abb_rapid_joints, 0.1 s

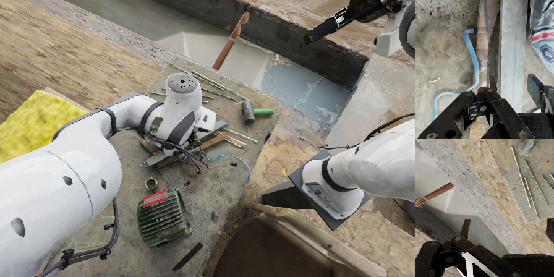R joints -5 -62 -5 -161 -2 126 -11, 346 -486 376, 44 -1 -90, 0 100 -1, 88. L joints -37 38 -17 -99 17 132 28, 402 -87 55, 1 6 -100, 100 -5 0, 42. Camera 153 -4 756, 28 -19 -94, -56 -83 0
T_ROB_R: MoveAbsJ [-5.3,-61.8,-5.0,-161.3,-1.7,125.9,-10.5], vmax, fine, tool0;
T_ROB_R: g_MoveTo 87.6;
T_ROB_L: MoveAbsJ [-37.2,37.9,-17.4,-99.3,16.9,131.7,27.6], vmax, fine, tool0;
T_ROB_L: g_MoveTo 42.3;

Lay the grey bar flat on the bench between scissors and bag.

T_ROB_L: MoveAbsJ [-37.3,38.3,-17.2,-98.8,17.1,131.7,27.7], vmax, fine, tool0;
T_ROB_L: g_MoveTo 41.6;
